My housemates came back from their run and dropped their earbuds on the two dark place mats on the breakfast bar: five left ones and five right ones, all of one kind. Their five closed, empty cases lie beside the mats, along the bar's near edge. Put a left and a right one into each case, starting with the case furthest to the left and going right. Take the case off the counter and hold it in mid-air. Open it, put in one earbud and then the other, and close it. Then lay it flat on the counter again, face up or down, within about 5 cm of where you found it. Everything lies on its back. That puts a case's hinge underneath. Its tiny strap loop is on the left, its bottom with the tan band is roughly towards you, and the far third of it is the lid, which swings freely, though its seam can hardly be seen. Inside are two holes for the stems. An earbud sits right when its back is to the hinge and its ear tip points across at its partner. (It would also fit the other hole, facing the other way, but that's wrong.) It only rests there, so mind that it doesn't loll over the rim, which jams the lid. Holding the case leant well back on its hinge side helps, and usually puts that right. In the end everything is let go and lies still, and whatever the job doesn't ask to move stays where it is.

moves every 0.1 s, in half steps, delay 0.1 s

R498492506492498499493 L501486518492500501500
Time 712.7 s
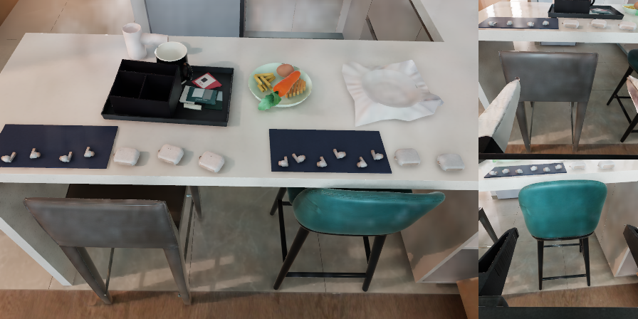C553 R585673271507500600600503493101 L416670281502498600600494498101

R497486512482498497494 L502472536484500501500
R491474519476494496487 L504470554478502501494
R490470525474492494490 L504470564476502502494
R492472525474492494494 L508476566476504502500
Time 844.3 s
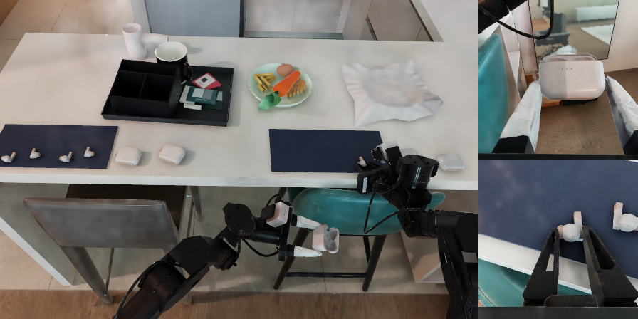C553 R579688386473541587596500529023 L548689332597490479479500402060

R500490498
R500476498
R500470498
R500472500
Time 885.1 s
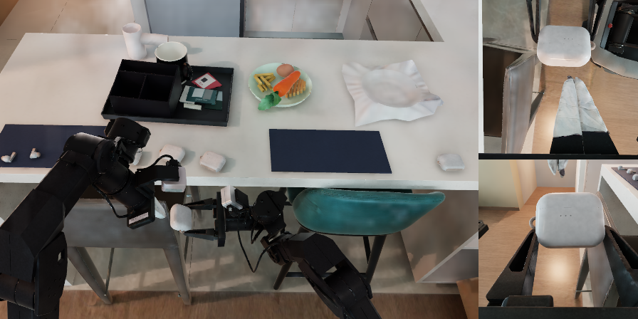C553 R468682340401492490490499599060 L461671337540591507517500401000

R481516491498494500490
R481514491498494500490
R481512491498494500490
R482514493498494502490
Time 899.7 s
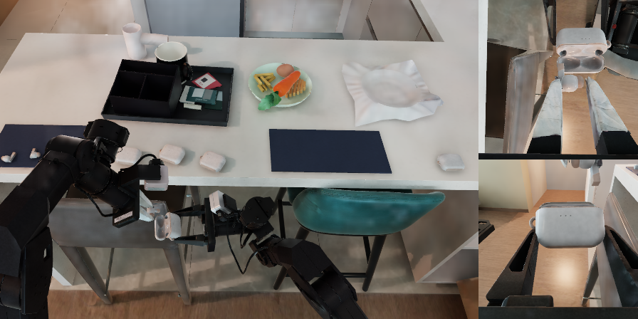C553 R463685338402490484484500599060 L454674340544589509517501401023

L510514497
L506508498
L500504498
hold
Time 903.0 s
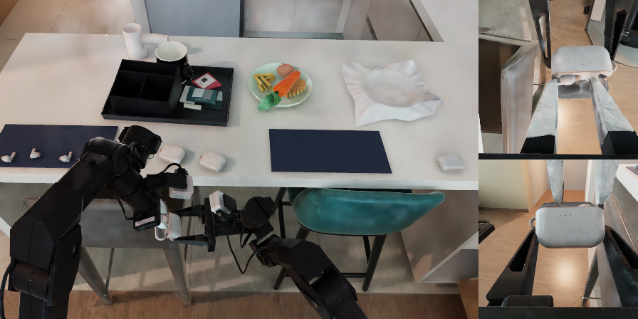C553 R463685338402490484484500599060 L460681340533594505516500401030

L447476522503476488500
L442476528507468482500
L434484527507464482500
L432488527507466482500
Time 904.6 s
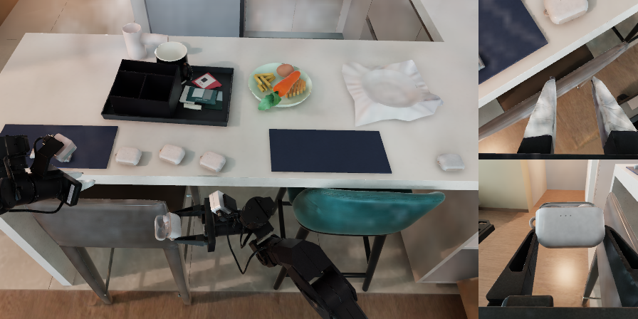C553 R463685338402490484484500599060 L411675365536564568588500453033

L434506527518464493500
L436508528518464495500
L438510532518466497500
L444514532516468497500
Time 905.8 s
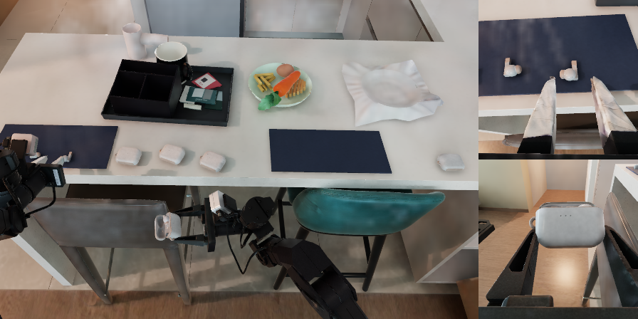C553 R463685338402490484484500599060 L389678380501541591600501498033

L503516510
L503514510
L501510510
L501506510
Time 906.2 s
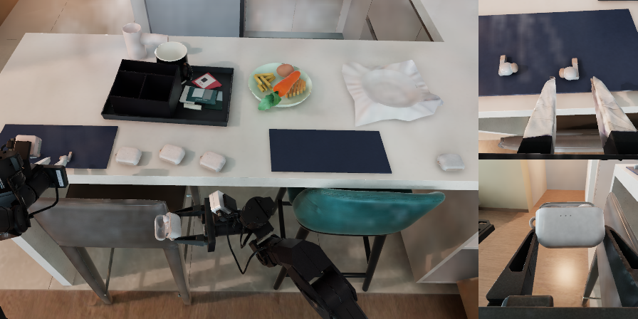C553 R463685338402490484484500599060 L389681381502541591600500498033

L502504506
L502500504
hold
hold
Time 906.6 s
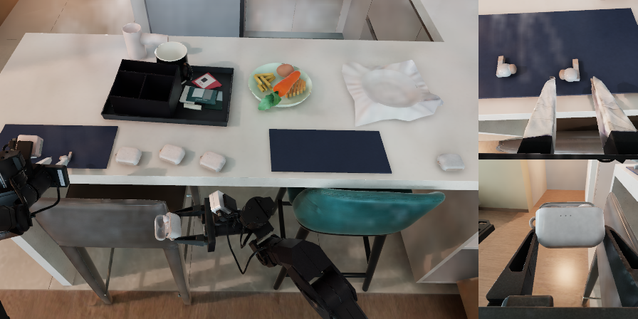C553 R463685338402490484484500599060 L389682382502541591600500498033

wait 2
L501512510
L501526520500498500500
L502540524
L503540522
L501526516
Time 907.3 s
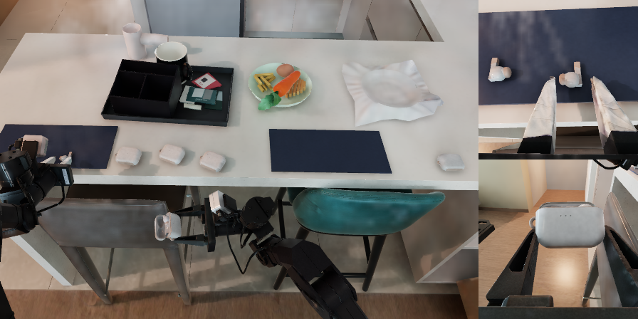C553 R463685338402490484484500599060 L389686386501541591600500499033

L501514510
L500508506
L500504504500500500466
L500504500498500500466
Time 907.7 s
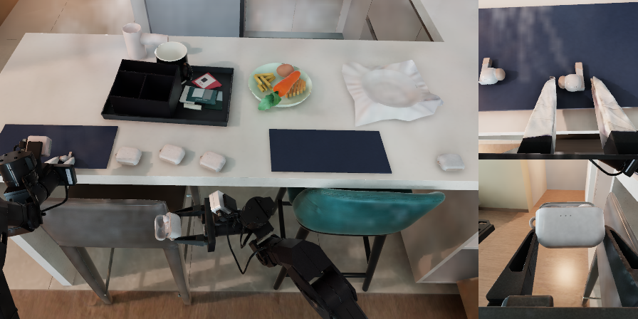C553 R463685338402490484484500599060 L389688388501541591600500499028

L500504500498500500477
L500504498498500500477
L500504498500500500477
L500496498
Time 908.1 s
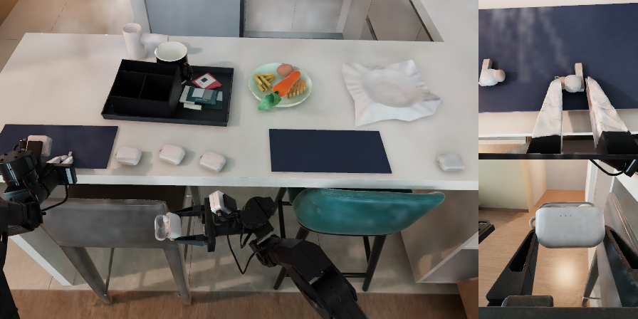C553 R463685338402490484484500599060 L389688388501541591600500499023

L500488500
L500476500
L500468498
L500470500
L500480502
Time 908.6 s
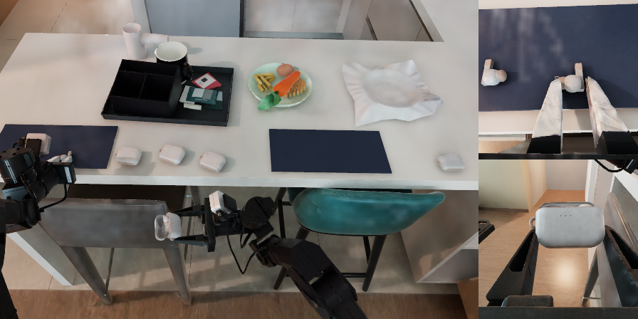C553 R463685338402490484484500599060 L389686387501542591600500499023

L500492502
L500496500
L500494500
L500494500
hold
L505496484496508500490
L512496465492518499490
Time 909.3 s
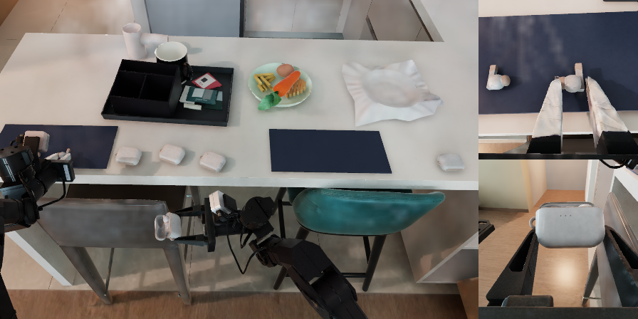C553 R463685338402490484484500599060 L390685387501542591600500498023

L520488446488526499490
L522488434484528501490
L532484434484530501490
L536482437486530501490
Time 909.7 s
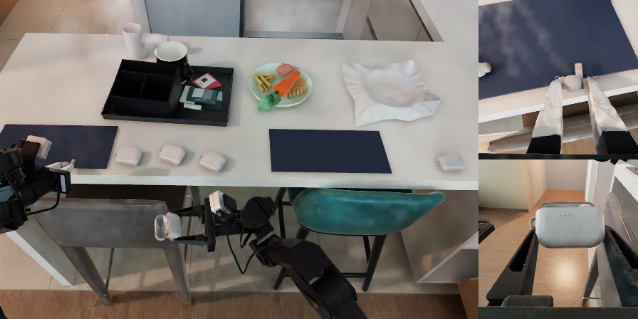C553 R463685338402490484484500599060 L395684378518550584598500479023

L540482441486530503490
L542482445484530503490
L549478451486532505490
L551476454488532505490
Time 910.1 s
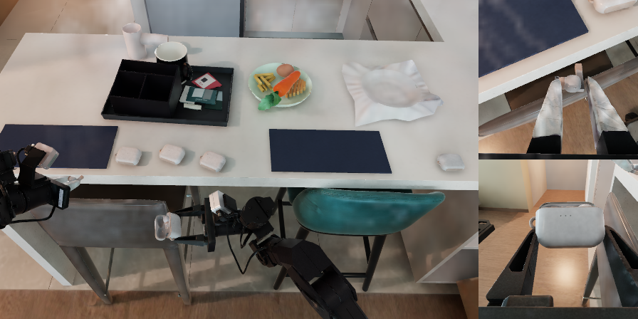C553 R463685338402490484484500599060 L405681364535562570590499456023

L555476456488532507490
L557476456488532507490
L559476458488534507490
L559476460489534509490
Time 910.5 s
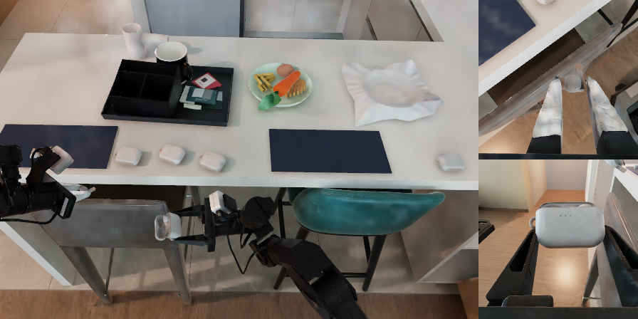C553 R463685338402490484484500599060 L414679356545569557579499438023

L562478462489532509490
L562478464489532511490
L562480464491534511490
L562482464493534511490
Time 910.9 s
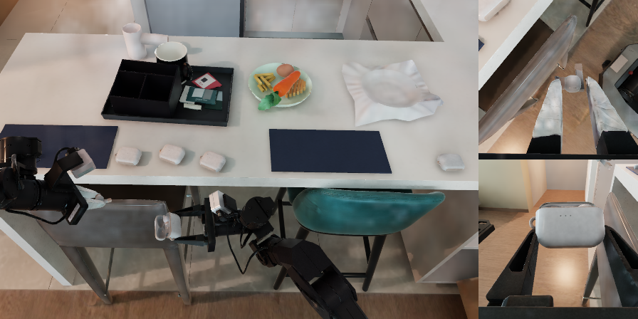C553 R463685338402490484484500599060 L426675348552576539562498422023

L562488464491532513490
L562490466491532515490
L564494466493534515490
L564496466493534515490
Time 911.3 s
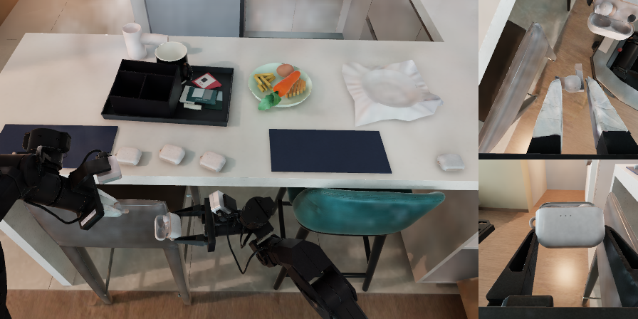C553 R463685338402490484484500599060 L438672341551583523543499410023

L541500479495520508490
L537504485496516506490
L535510484497518508490
L541508483497520508490
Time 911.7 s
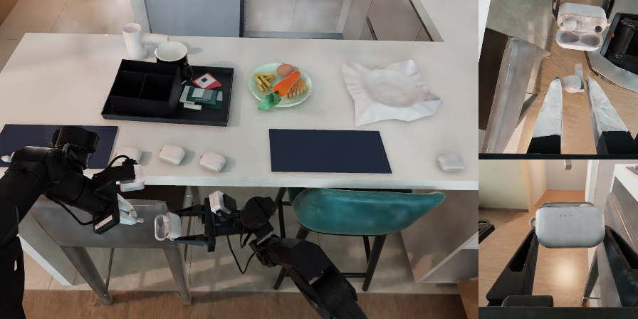C553 R463685338402490484484500599060 L448672336548587512526499404023

L525506490498512506490
L518510497500508504490
L518514497
L518516497498504502490
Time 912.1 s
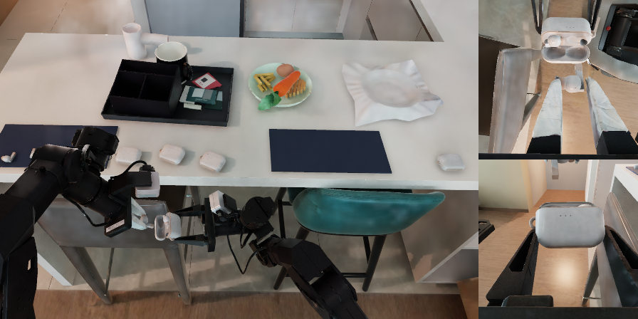C553 R463685338402490484484500599060 L452673335546588509520499402023

L514516493
L512514495498502502490
L512514495498504502490
L512512495
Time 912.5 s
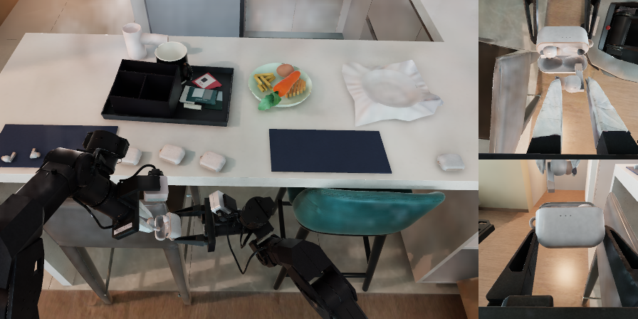C553 R463685338402490484484500599060 L455675334545589508518499402023

L510512497
L506510498
L502506498
L500504498
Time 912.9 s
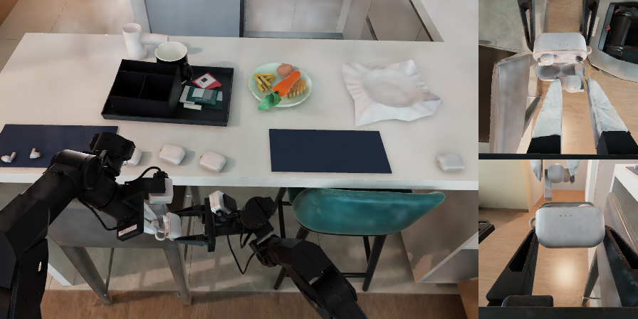C553 R463685338402490484484500599060 L457676334545589507517499401023

L500504498
L500504498
L500504498
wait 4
L504506500500502500490
L508512499
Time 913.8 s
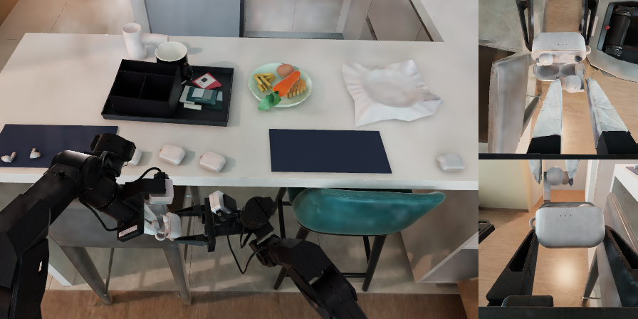C553 R463685338402490484484500599060 L457677334545589507517499401023

L510514499
L510514499
L508512497
L505514492
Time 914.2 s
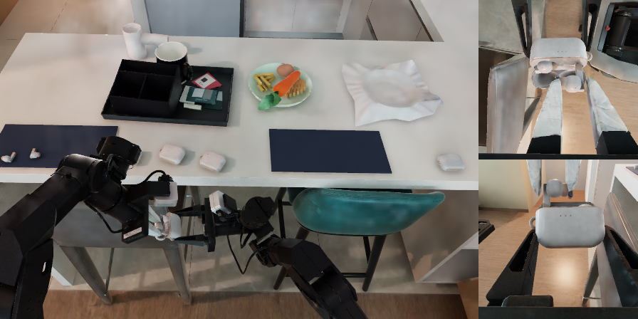C553 R463685338402490484484500599060 L459680334545589506516499401023

L508510493498500504490
L510506497499500508490
L512502501499502514490
L514500503497502516490
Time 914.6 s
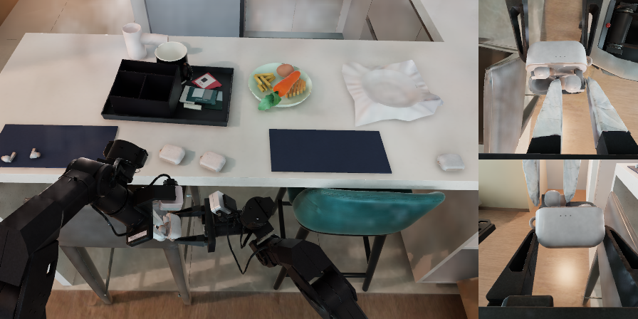C553 R463686338402490484484500599060 L460682333541591506517499401023

L516500503497502514490
L512500501496502506490
L506498500
hold
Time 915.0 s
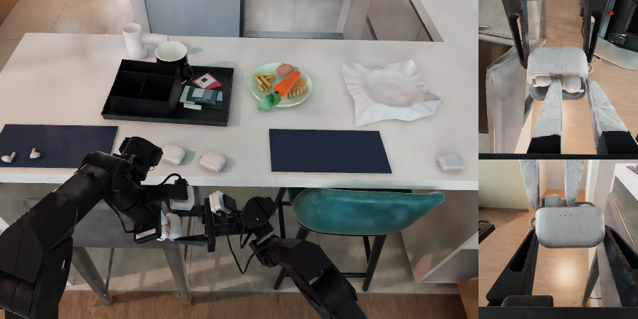C553 R463686338402490484484500599060 L462682334533594505517499401023

hold
hold
L502500500500500500514
L502500500500500500507
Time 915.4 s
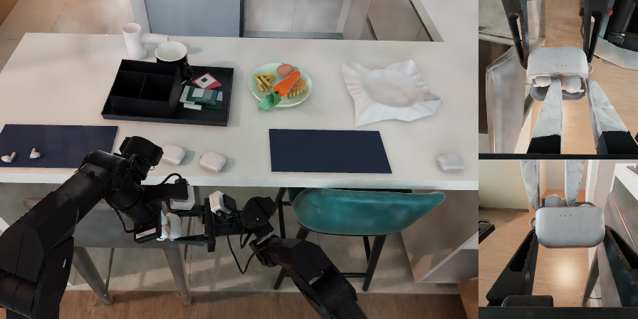C553 R463686338402490484484500599060 L462682334533594504517499401024

hold
hold
hold
hold
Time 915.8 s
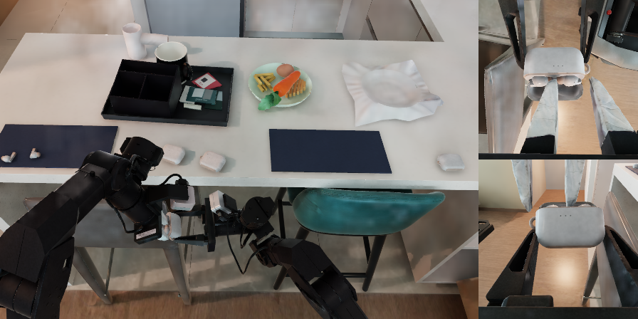C553 R463686338402490485485500599060 L462682333532595504517498401030

hold
L496494500
L490488501
L482484503501500490500
L478484505503500478500
L464488508504498470500
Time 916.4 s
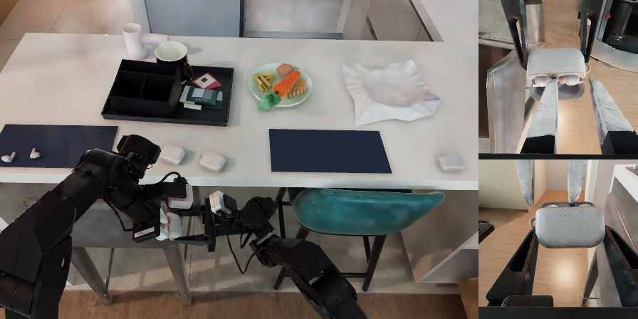C553 R463685338402490484484500599060 L461680334538593504515498401030

L459490509506498466500
L458502505506496466491
L462512499506496466491
L469522492504498468488
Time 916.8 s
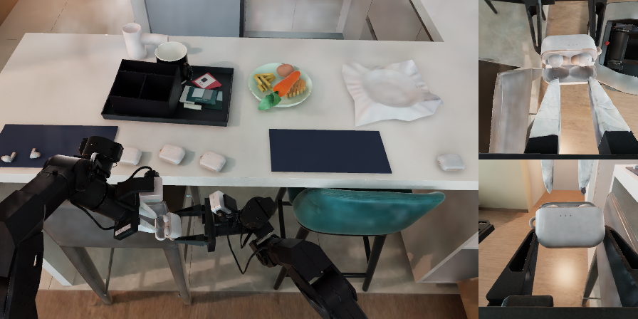C553 R463685338402490484484500599060 L456679336559580508514499401024

L476522494504498474492
L483522493503498480500
L490512495501498488500
L492510495501498490494
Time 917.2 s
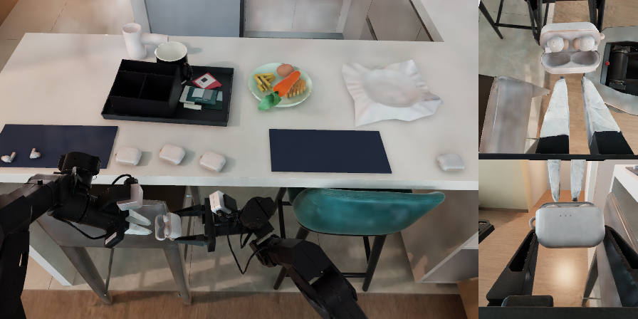C553 R463685338402490484484500599060 L452683336573568510514499401015

L496510496503500488494
L494516494501498486500
L494516496501498486500
L494518496501498486500
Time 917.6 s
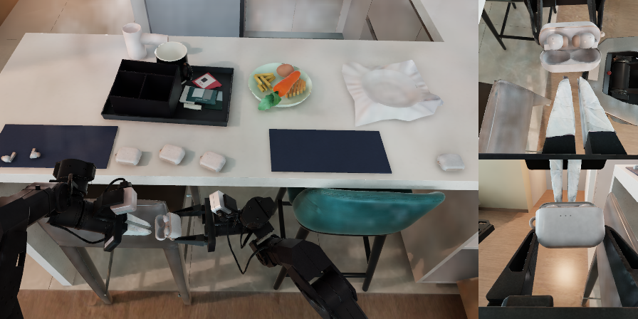C553 R463685338402490484484500599060 L452685336579560512515500401008

L494512496499500492500
L494506494
L498500496
hold
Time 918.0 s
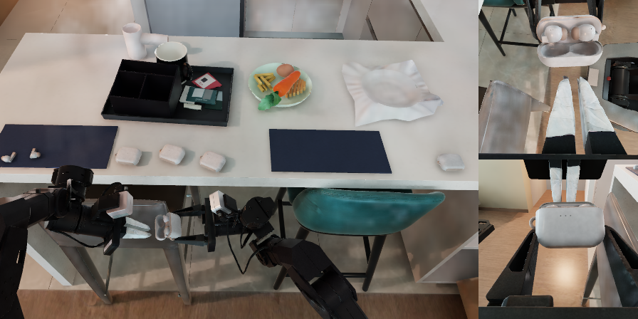C553 R463685338402490484484500599060 L452687335581557512514500401008

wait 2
L504504500
L512508501
L518512501
L522516499
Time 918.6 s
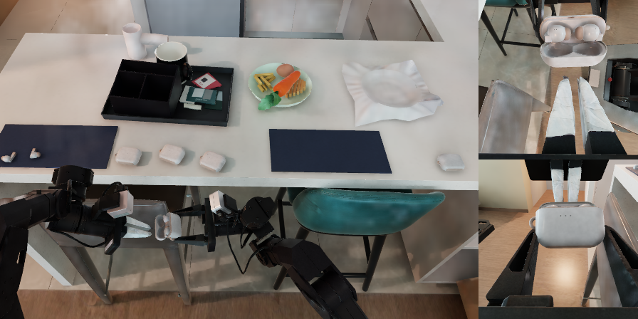C553 R463685338402490484484500599060 L452687336581557513516500401008

L516506497
L512494497
L502484500
L494480500
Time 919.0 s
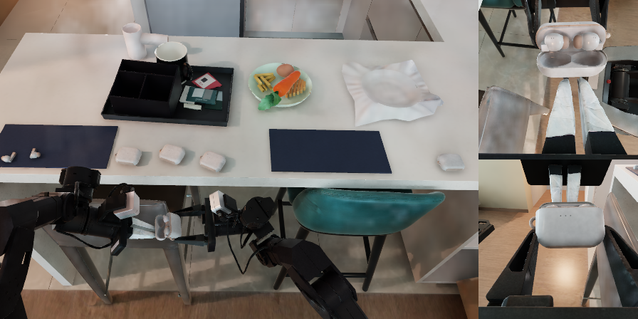C553 R463685338402490484484500599060 L455688336582556512515499401008

L494478502
L498478502
L502478502
L508478501
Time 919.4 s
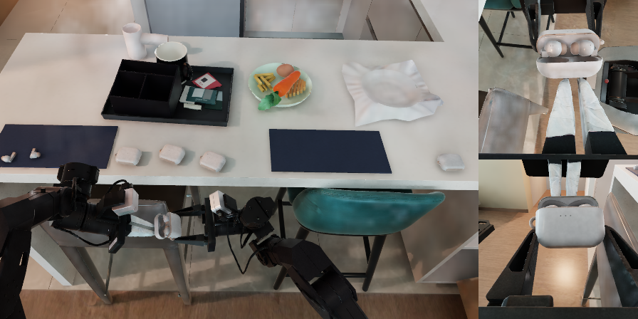C553 R463685338402490484484500599060 L455685336582557511514498401008

L512480501
L512482503
L516486503
L516488503
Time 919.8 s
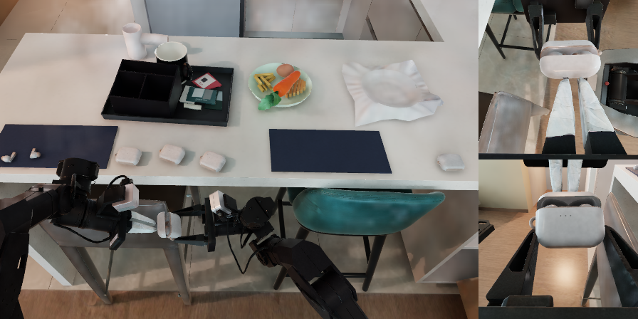C553 R463685338402490484484500599060 L456681336582556512515499401008

L516490501
L514490503
L510496503
L510502501
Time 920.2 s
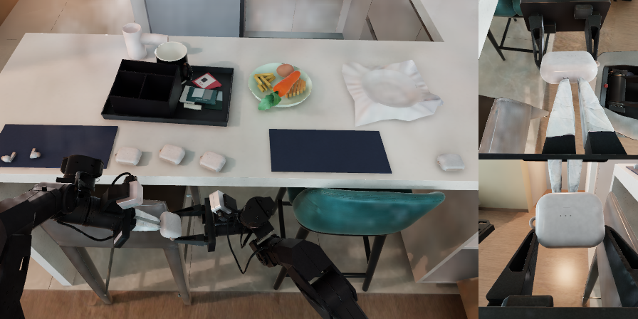C553 R463685338402490484484500599060 L458680337582556512515498401008

L502498500
L496492496
L494478496
L492464501
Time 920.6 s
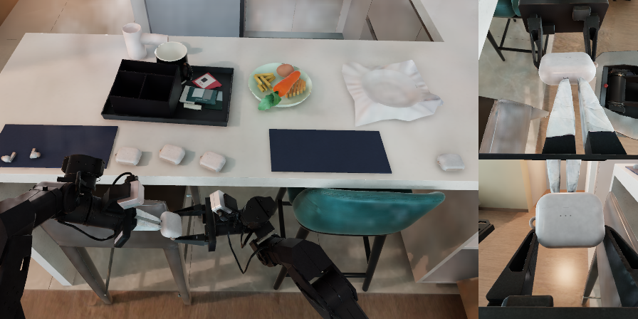C553 R463685338402490484484500599060 L459679336582556511515498401008

L494472502
L496488502
hold
hold
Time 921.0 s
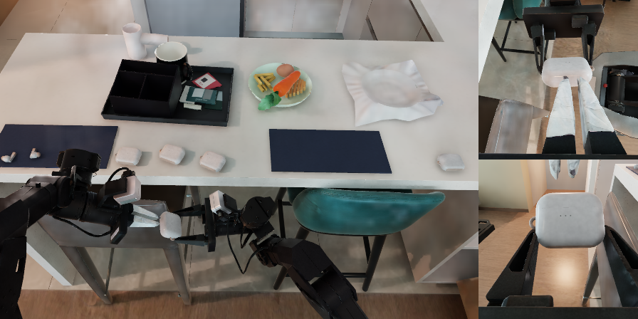C553 R463685338402490484484500599060 L458675336582556511514499401008

hold
R525494510500508496490
R552488521501518492490
R572480527501524490490
R583474535499526490490
R578476531499524490490
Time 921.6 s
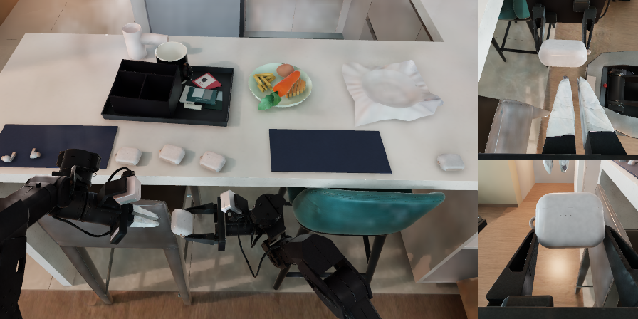C553 R471684340400495495495499600060 L458675336582556511514499401008

R576482527499524490490
R578484527497524490490
R578486527497524492490
R580486527497526492490
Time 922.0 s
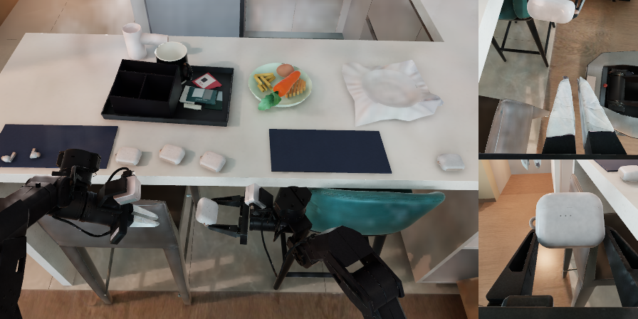C553 R485682346401502510510500599060 L458675336582556511514499401008

R580490525497526490490
R578490525497524490490
R578488525497524490490
R580490525495524490490
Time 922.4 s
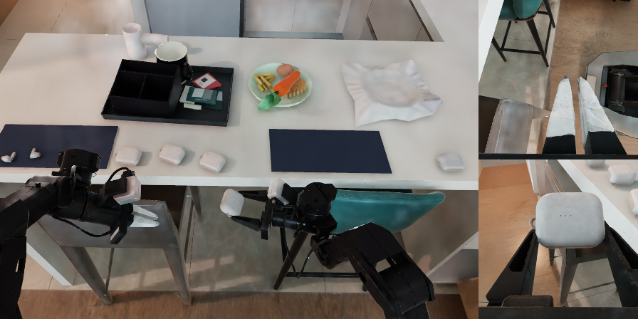C553 R499681350404509526526500596060 L458675336582556511514499401008

R580490523495524492490
R580490523497524492490
R580492523495524490490
R580492523495524490490
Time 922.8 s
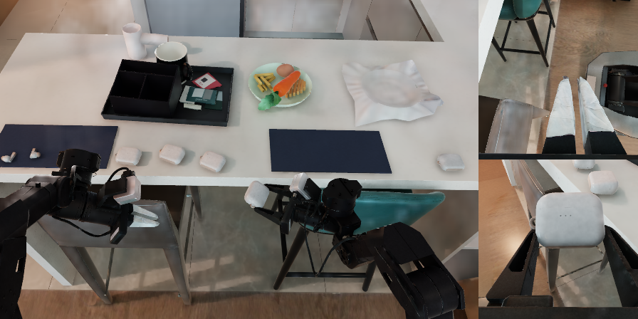C553 R513679355410515541541500591060 L458675336582556511514499401008

R580492523495526492490
R582494523495526492490
R580494521495524492490
R580494521493524492490
